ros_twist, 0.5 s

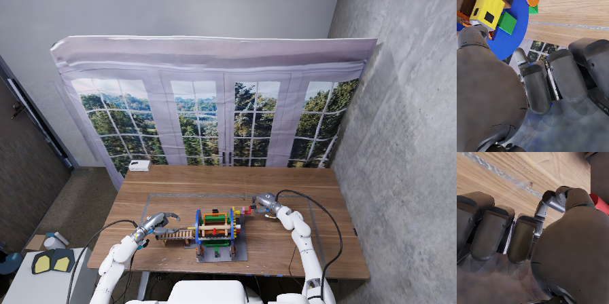R 610 -184 104, 15 26 -95, -99 -4 -17, 15, tips -68 -149 224, -67 -173 225, -35 -148 128, -15 -150 123, 1 -156 117. L 450 220 196, 4 -77 -64, 100 5 0, 43, tips -61 144 221, -60 197 222, -27 155 120, -5 155 118, 13 161 109. Camera -129 -55 1312, 70 1 -71, 1 -100 -1

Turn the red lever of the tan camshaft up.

right_twist: {linear: {x: -0.001, y: 0.000, z: -0.001}, angular: {x: -0.01, y: 0.00, z: 0.01}}
right_gripper: {position: 0.039}
right_thumb: {thumb_x: -0.012, thumb_y: 0.022, thumb_z: 0.007}
right_index: {index_x: -0.010, index_y: -0.023, index_z: 0.006}
right_middle: {middle_x: 0.000, middle_y: 0.000, middle_z: 0.000}
right_ring: {ring_x: 0.000, ring_y: 0.000, ring_z: 0.000}
right_little: {little_x: 0.000, little_y: 0.000, little_z: 0.000}
left_twist: {linear: {x: 0.000, y: 0.000, z: 0.000}, angular: {x: 0.00, y: 0.00, z: 0.00}}
left_gripper: {position: 0.045}
left_thumb: {thumb_x: 0.000, thumb_y: 0.000, thumb_z: 0.000}
left_index: {index_x: 0.000, index_y: 0.000, index_z: 0.000}
left_middle: {middle_x: 0.000, middle_y: 0.000, middle_z: 0.000}
left_ring: {ring_x: 0.000, ring_y: 0.000, ring_z: 0.000}
left_little: {little_x: 0.000, little_y: 0.000, little_z: 0.000}
